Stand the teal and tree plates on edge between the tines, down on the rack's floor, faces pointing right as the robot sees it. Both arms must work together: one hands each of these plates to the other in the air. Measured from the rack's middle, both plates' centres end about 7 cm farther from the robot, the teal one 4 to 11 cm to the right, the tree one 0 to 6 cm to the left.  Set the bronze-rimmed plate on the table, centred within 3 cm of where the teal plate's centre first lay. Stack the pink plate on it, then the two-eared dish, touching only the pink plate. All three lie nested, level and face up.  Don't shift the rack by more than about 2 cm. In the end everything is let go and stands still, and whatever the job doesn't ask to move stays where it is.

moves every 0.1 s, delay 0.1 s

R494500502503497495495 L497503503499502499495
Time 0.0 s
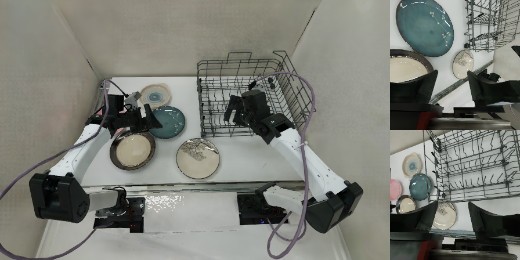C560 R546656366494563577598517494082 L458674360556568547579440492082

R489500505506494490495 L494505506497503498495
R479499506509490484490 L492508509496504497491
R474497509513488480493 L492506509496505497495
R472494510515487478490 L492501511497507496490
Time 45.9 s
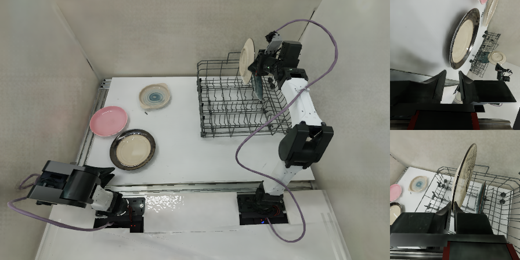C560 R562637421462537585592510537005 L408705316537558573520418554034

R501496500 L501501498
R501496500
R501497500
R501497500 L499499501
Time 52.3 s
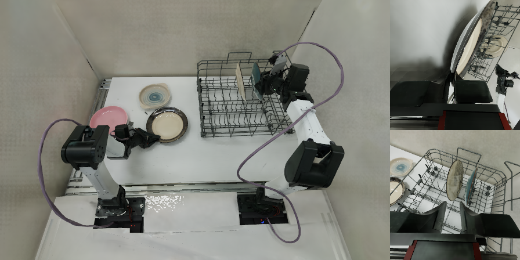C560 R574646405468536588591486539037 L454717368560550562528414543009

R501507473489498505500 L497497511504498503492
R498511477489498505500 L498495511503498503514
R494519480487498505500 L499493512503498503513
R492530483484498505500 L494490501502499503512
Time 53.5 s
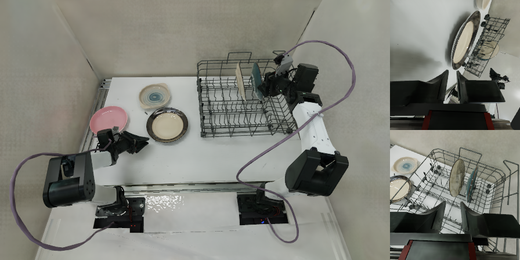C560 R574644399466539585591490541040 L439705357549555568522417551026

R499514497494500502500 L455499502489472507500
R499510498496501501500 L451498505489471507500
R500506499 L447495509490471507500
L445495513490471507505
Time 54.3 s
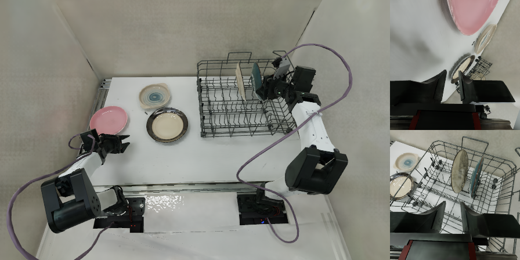C560 R574648398465544583591495541040 L412706355511572568495432573035

R502498501 L460499513493480505500
R502498501 L463500512494480505500
R502497501 L464499513494481505500
R501497501 L465498514495481505500
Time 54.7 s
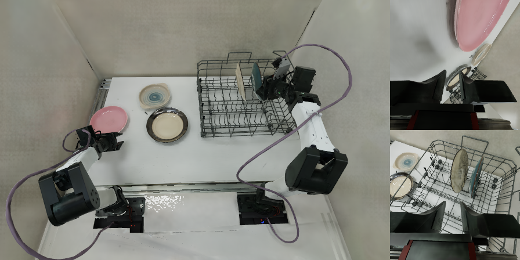C560 R574649398466544583591494541040 L404707356501578563483438577035

R501496501 L468498513496482505500
R501497501 L470498512496483505500
R500497500 L473498511497485505500
R500497500 L475497511497486505500
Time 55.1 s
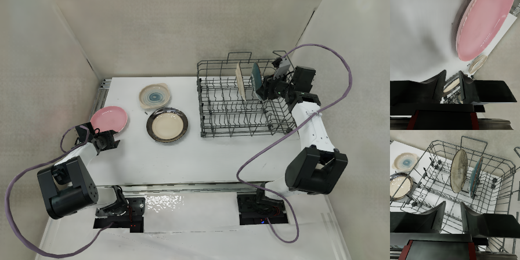C560 R574648398466544583591494540040 L399709357493581558473442577035

R499498500 L478496510498489505500
L479497511498489505500
L479498511498489505500
L481498511498489505500
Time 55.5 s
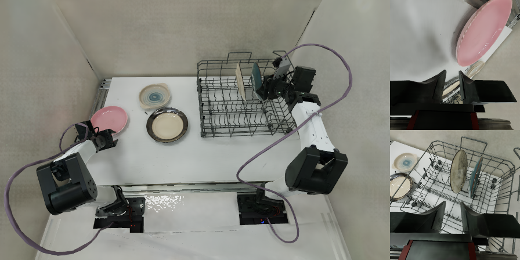C560 R574648398466544583591494540040 L396709357489583554467445577035

L484496510499492506500
L487494509500494506500
L489493509501496506500
L489493509501497506500
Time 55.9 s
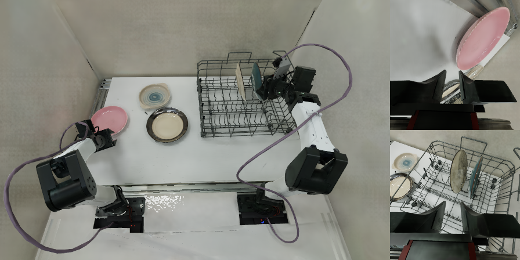C560 R574648398466544583591494540040 L395710357486584552463447576035

L489493510502497506500
L491494509502498505500
L493497506501498503500
L495498504
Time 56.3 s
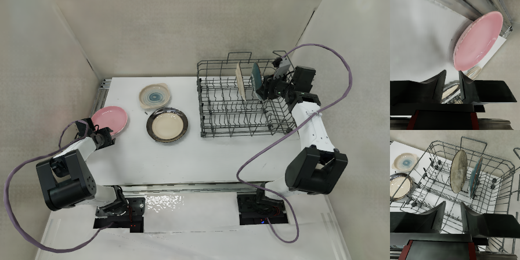C560 R574648398466544583591494540040 L392709358482584552464446576035

L497497503
L499497502
L500498501
hold
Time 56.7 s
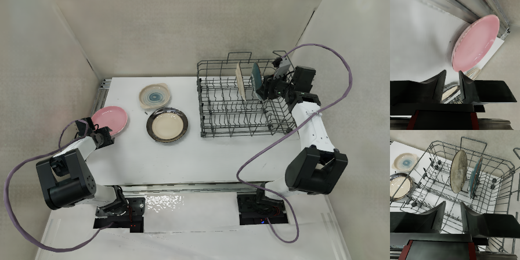C560 R574648398466543583591494540040 L391709359481583552464445575035

hold
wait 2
L500507504
L499514506
L499515507501501500500
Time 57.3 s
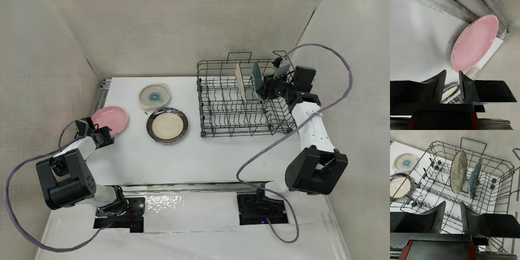C560 R574648398466543584591494540040 L391709360480583553464444574035

L499516507
L498513507
L499513507
L500512505
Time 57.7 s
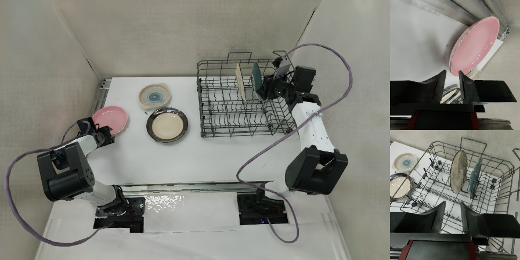C560 R574648398466543584591494540040 L390713362480582553464443574035

L500510504
L500509505
L500510505
L500511504
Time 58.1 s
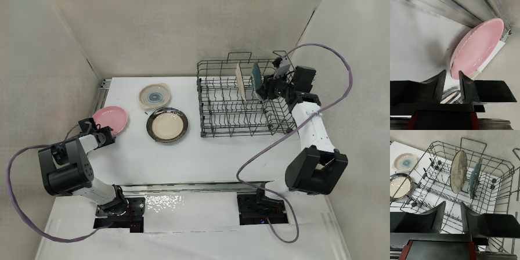C560 R574648398466543584591494540040 L389716364480582553464444574035

L501508503
L501504502
L501503501
L502503500
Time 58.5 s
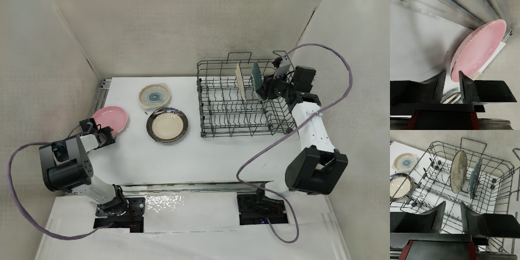C560 R574648398466543584591494540040 L389717364480582553464443574035

L502503500
L502503500
L502503499
L502502500
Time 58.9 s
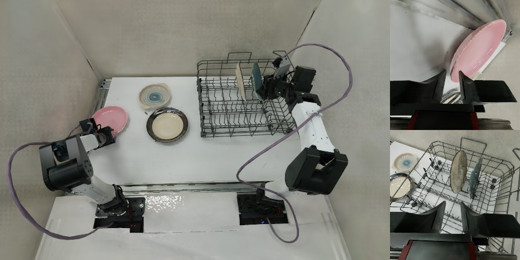C560 R574648398466543584591494540040 L389717365480582554464443574035

L502502499
L502502499
L502502499
L501502498
L501502498
L501502498
L501502498
L501502498
L501502498
L501502498
L501502498
L501502498
L501502498
L501502498
L501502498
L501502498
L501502498
L501502499498500500465
L501502499498500500465
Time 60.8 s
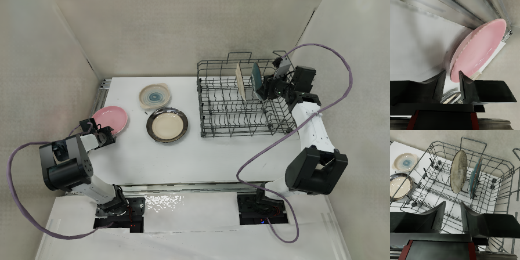C560 R574648398466543584591494540040 L389717365481582553464444574023

L500501500499500500478
L498499501
L500496500
L501493499499500500500
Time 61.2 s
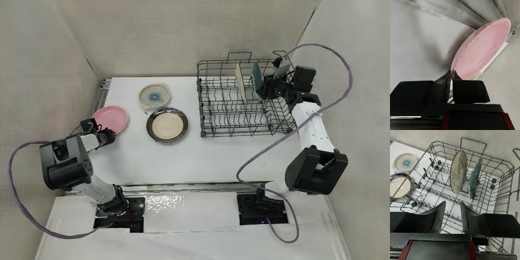C560 R574648398466543584591494540040 L390718364481583553464444575006

L510482496498504499496
L520471492497508497496
L537458493500515498496
L549447496506520499496
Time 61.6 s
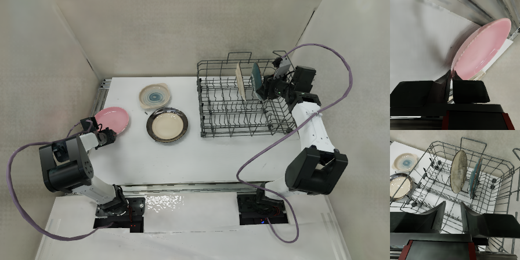C560 R574648398466543584591494540040 L394715361486587548467450580006

L552447503510521500496
L548451507511519501496
L542459508510516501496
L541466508509514501496
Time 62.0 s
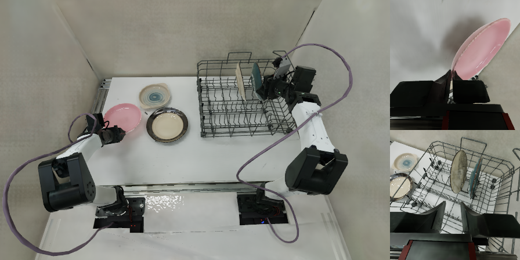C560 R574648398466543584591494540040 L411705360498585552485448584006

L542467509509514500496
L543466511510514500496
L528469513511509500496
L529473512510509500496
